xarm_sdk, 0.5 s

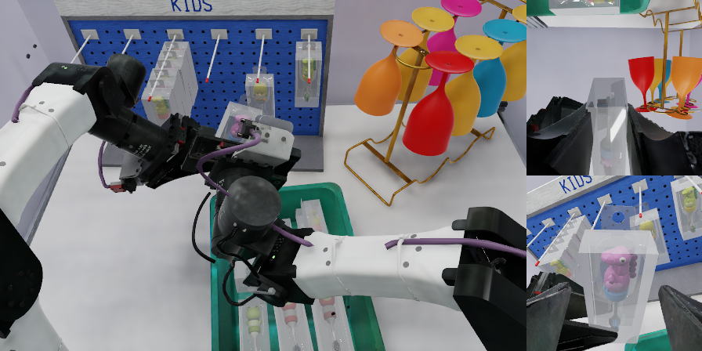R 325 68 309, 99 -1 16, 5 -92 -40, 81. L 332 103 259, 4 -70 -71, 100 7 0, 30. Camera -122 -4 751, 65 5 -76, 2 -100 -4
right.set_servo_cartesian([325.2, 67.7, 308.8, -68.4, -64.7, -110.3])
right.set_gripper_position(766)
left.set_servo_cartesian([331.7, 102.6, 259.2, -179.7, 44.7, 94.0])
left.set_gripper_position(279)

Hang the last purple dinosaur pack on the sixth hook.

right.set_servo_cartesian([325.4, 66.9, 308.6, -68.7, -64.6, -110.4])
right.set_gripper_position(329)
left.set_servo_cartesian([331.7, 102.6, 259.2, -179.9, 44.7, 93.9])
left.set_gripper_position(153)
